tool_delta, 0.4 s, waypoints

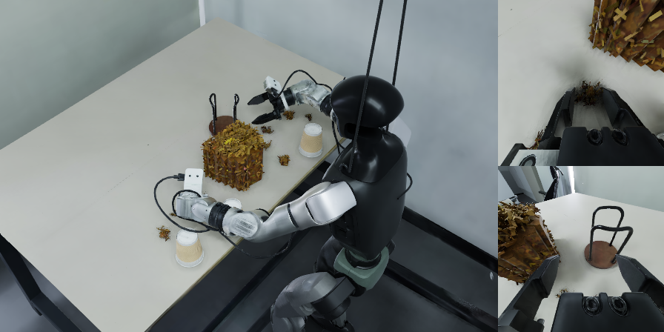R 17 1046 1190, -92 37 -13, -13 3 99, 82. L -137 1135 935, 4 69 73, 100 0 -6, 39. Camera 1145, 0 73 68, 100 0 0

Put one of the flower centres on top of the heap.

R500500500 L493501503500498498490
